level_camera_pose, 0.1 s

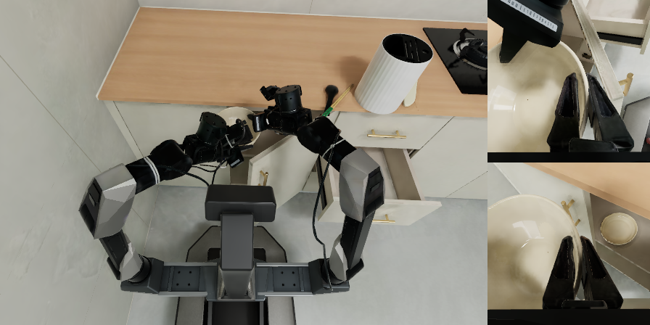R 41 596 554, -61 50 61, 78 25 58, 10. L 31 603 451, 71 49 50, 39 33 -86, 11. Camera 836, 2 84 54, 100 -3 0
R510649389439550561578525558010 L508651363571549550539533414011

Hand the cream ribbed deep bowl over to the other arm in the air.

R510649388439550561578525558000 L508651363572549550539533414000
